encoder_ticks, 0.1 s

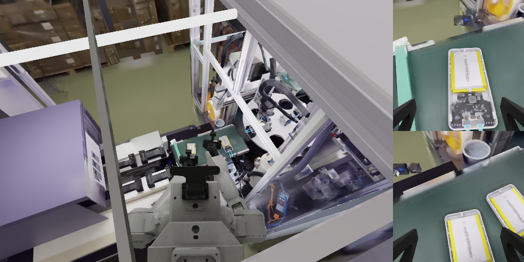R joints -8 -11 21 98 -38 -44 -42, 652 -123 282, 77 -9 -63, -11 -99 0, 89. L joints -3 15 -34 -106 29 30 -40, 544 55 251, 86 0 -51, -1 -100 -1, 89. Camera -107 -3 1599, 54 0 -84, 1 -100 0
1956,1926,2288,3160,1611,1552,1565,89,2019,2217,1662,847,2383,2384,1593,89

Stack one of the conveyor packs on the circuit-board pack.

1953,1909,2273,3158,1609,1554,1573,90,2031,2164,1678,879,2351,2383,1585,90
